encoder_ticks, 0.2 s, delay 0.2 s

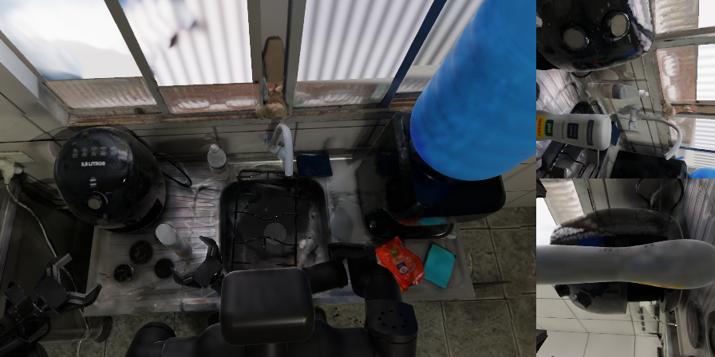R joints -39 -14 99 -111 147 1 54, 270 230 173, 67 74 2, -74 67 0, 107. L joints 54 23 67 -125 45 15 -74, 220 443 264, 72 -65 -26, -67 -74 0, 107. Camera 69 -4 1211, 36 -1 -93, -5 -100 0
1605,1887,3179,783,3721,2055,2667,107,2663,2311,2808,630,2555,2223,1205,107

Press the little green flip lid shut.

1564,1888,3148,686,3665,1971,2703,107,2663,2311,2808,630,2555,2223,1205,107
